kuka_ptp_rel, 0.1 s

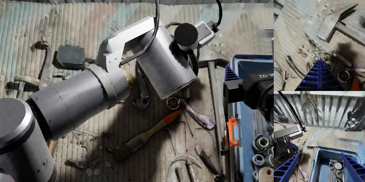R joints -11 -7 -7 -139 -15 88 -93, 437 -217 192, 81 13 -57, 16 -99 -1, 103. L joints -77 10 -64 -50 51 60 84, 503 -78 35, 36 -21 -91, -78 -60 -18, 4. Camera 140 9 831, 36 -1 -93, -2 -100 0

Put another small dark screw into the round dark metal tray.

L: PTP_REL {A1 0.06, A2 0.13, A3 0.02, A4 -0.13, A5 0.05, A6 0.06, A7 0.08}
L: GRIP(17.3)
